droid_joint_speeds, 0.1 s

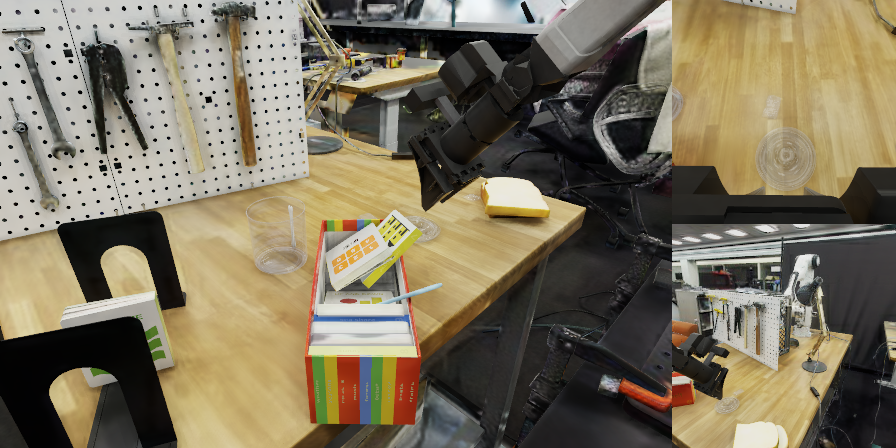R joints -1 118 69 0 0 0, 480 -12 76, 66 -1 -75, -2 -100 0, 40. Camera 117 524 383, 66 -58 -48, -67 -74 -3

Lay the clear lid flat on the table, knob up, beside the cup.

[-0.01, 0.38, 0.35, 0.01, -0.01, -0.01, 0.46]
